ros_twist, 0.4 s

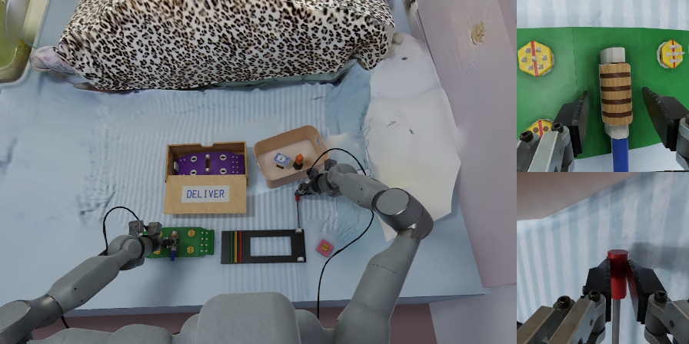R 561 -190 28, 10 42 -90, -2 -91 -42, 17. L 375 315 53, 26 -26 -93, 0 -96 27, 44. Camera 55 -22 1418, 40 -1 -91, -3 -100 -1

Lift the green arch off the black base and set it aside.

right_twist: {linear: {x: 0.000, y: 0.000, z: 0.000}, angular: {x: 0.00, y: 0.00, z: 0.00}}
right_gripper: {position: 0.000}
left_twist: {linear: {x: -0.014, y: 0.015, z: 0.105}, angular: {x: 0.00, y: 0.00, z: 0.00}}
left_gripper: {position: 0.046}
